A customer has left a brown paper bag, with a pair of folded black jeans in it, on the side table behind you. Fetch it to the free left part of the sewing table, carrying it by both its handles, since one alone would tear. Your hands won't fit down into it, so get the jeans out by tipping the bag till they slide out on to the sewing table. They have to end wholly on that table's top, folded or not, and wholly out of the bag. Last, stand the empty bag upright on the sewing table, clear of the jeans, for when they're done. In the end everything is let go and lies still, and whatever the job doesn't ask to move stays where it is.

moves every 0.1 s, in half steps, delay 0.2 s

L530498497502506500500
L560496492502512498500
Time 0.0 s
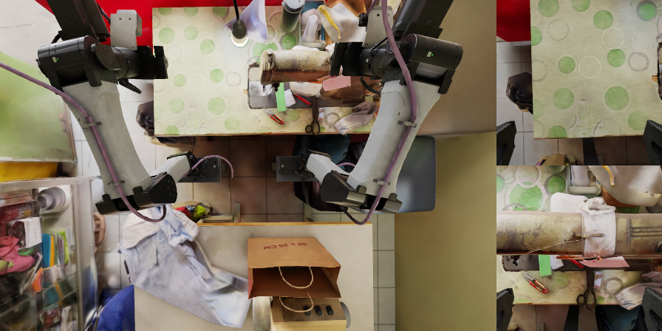C590 R563633321498588547600502501090 L433634320501589545600499499090

L585492490504516498500
L563490488506508497500
L559490482506504495500
L560490478506504495500
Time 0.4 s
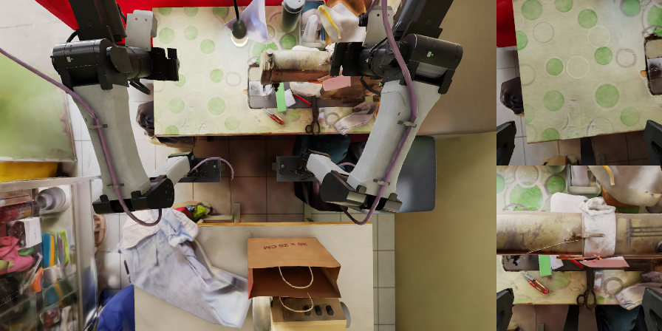C590 R563633321498588547600502501090 L444633319507589546599499487090

L578490476506510495500
L559490482506506495500
L552490477505504493500
L556492472505504493500
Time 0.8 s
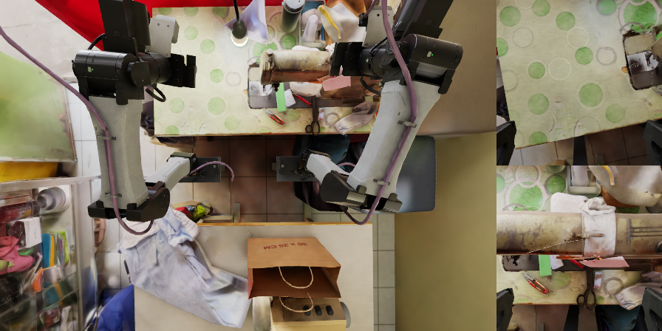C590 R563633321498588547600502501090 L456632315512588547598497480090

L573490463505510493500
L554490473505506493500
L547490469505504493500
L549492463505504491500
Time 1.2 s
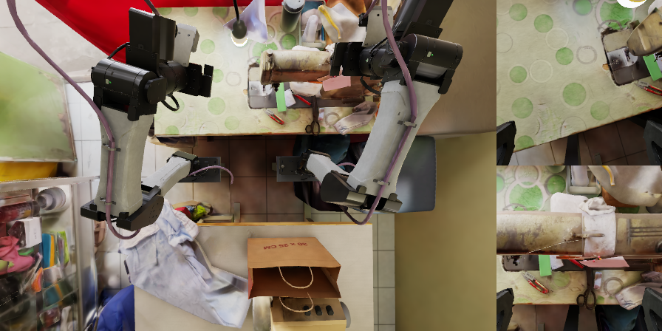C590 R563633321498588547600502501090 L466631310518587547596495471090

L564490452505510491500
L545488466505504491500
L539488464505502489500
L540492456505504489500
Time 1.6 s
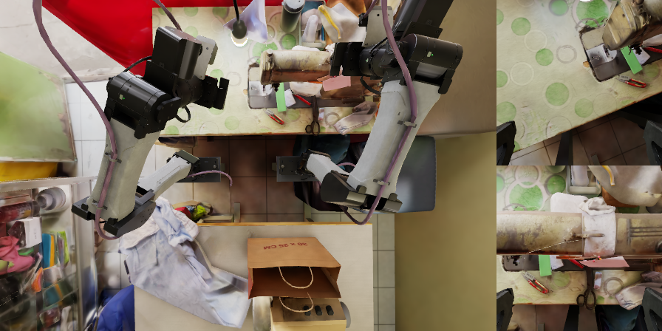C590 R563633321498588547600502501090 L476631304525585546593492463090

L553490443505512487500
L538488458505506489500
L532488459503504488500
L536490452503506488500
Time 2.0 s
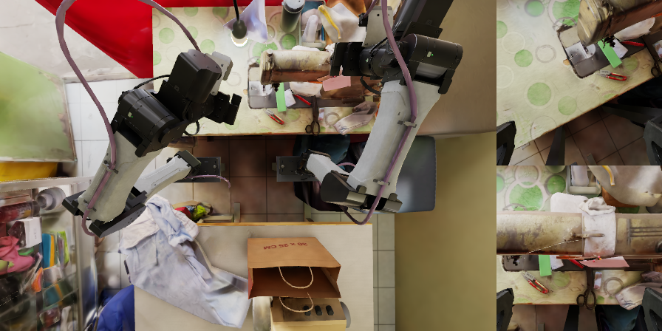C590 R563633321498588547600502501090 L483630295533583545589489455090

L546490435503512486500
L530490455503506488500
L530488459503504488500
L536488458503506488500
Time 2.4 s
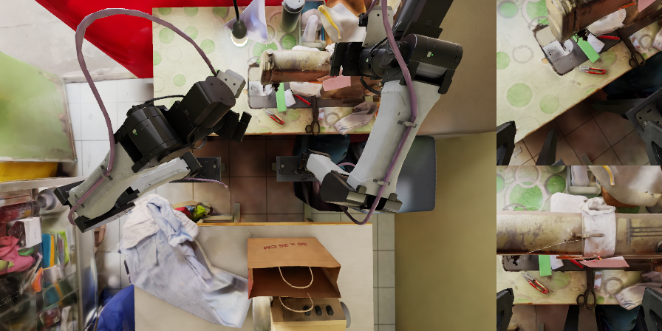C590 R563633321498588547600502501090 L491629285542581541583484447090

L551486441503516486500
L557486442503518486500
L557484446503516488500
L561484448503518488500
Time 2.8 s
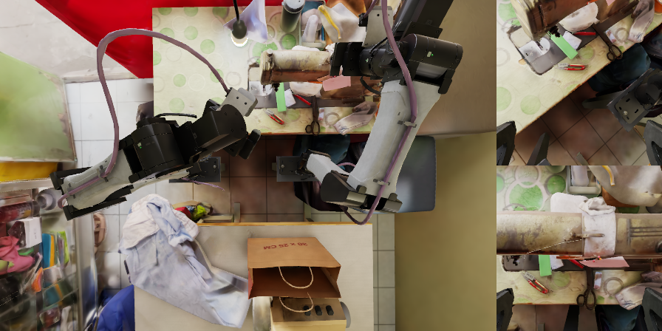C590 R563633321498588547600502501090 L497627276550579536576481437090

L545488467503510492500
L545482466503510490500
L548478457505512487500
L556472438505518485500
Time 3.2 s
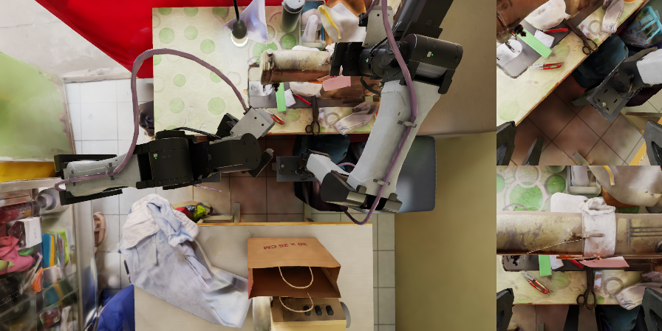C590 R563633321498588547600502501090 L505628268555578530568480429090

L544472460503512486500
L542470458503510486500
L539470450502512484500
L545470429502518484500
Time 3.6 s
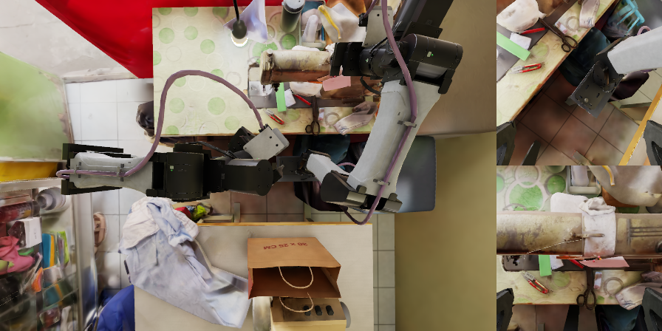C590 R563633321498588547600502501090 L512627257560576524558479421090

L537474450501512486500
L533472451501510486500
L531470443498512484500
L533468422498516484500
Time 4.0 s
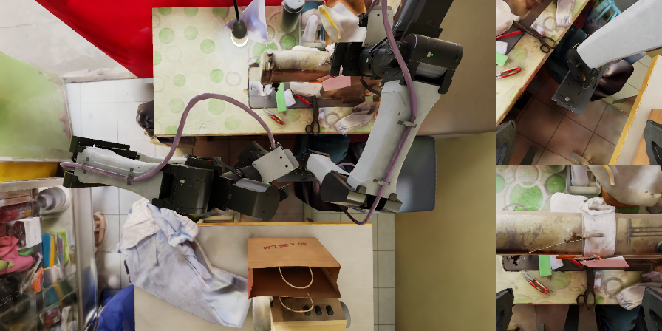C590 R563633321498588547600502501090 L517627249564575518549478416090

L527472445499510486500
L525472445499508486500
L520472440499510486500
L522470417496516484500
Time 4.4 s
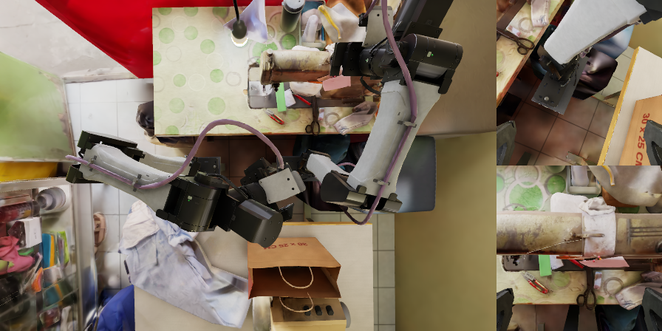C590 R563633321498588547600502501090 L520626238568573511539476411090

L520474440497510486500
L520476442497508488500
L520474438499508488500
L522472417499512486500
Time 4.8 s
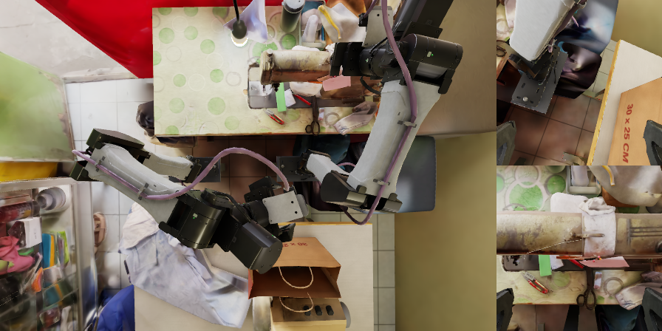C590 R563633321498588547600502501090 L522626226570571504530475408090

L518476440499506488500
L525478445501504490500
L530476441503502490500
L535478422503504490500
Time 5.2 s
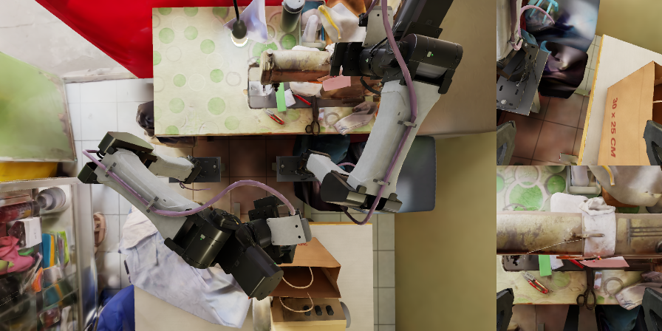C590 R563633321498588547600502501090 L524625215571570498521476405090

L527482443503502490500
L525488445503500490500
L527486443505500489500
L533484422505502489500
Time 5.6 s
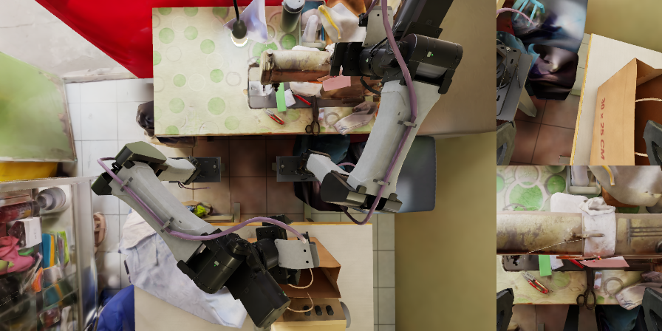C590 R563633321498588547600502501090 L528626204572569497517479404090

L526488441503500492500
L520496442505500491500
L516496440505500489500
L519496422507502489500
